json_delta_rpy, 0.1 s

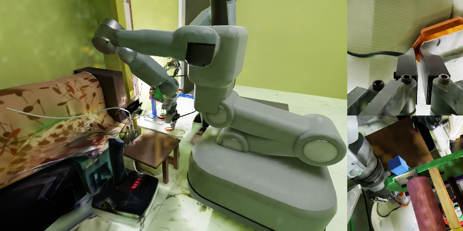R 304 -60 302, 4 72 -70, 94 -27 -22, 101. L 216 23 12, 3 -20 -98, 98 21 -1, 6. Camera -223 800 567, 44 -77 -46, -87 -49 -1

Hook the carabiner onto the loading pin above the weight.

{"left": {"position": {"x": -0.9, "y": -0.4, "z": 3.1}, "grip": 0.00}}
